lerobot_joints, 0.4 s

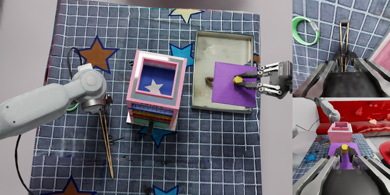R joints -36 19 1 86 50 -1 -78, 429 -227 309, 9 91 -41, 100 -10 0, 20. L joints 4 -46 58 -98 -146 14 -71, 400 168 14, 0 1 -100, 29 -96 -1, 23. Camera 137 3 1155, 27 1 -96, 4 -100 0
{"right_j1.pos": -36.0, "right_j2.pos": 19.0, "right_j3.pos": 0.5, "right_j4.pos": 86.3, "right_j5.pos": 50.2, "right_j6.pos": -1.1, "right_j7.pos": -78.3, "right_grip.pos": 20, "left_j1.pos": 4.3, "left_j2.pos": -46.2, "left_j3.pos": 58.4, "left_j4.pos": -97.7, "left_j5.pos": -145.7, "left_j6.pos": 14.4, "left_j7.pos": -70.9, "left_grip.pos": 23}

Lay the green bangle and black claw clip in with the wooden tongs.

{"right_j1.pos": -36.0, "right_j2.pos": 19.0, "right_j3.pos": 0.5, "right_j4.pos": 86.3, "right_j5.pos": 50.2, "right_j6.pos": -1.1, "right_j7.pos": -78.3, "right_grip.pos": 0, "left_j1.pos": 2.2, "left_j2.pos": -43.3, "left_j3.pos": 56.8, "left_j4.pos": -102.7, "left_j5.pos": -147.8, "left_j6.pos": 13.9, "left_j7.pos": -73.4, "left_grip.pos": 0}
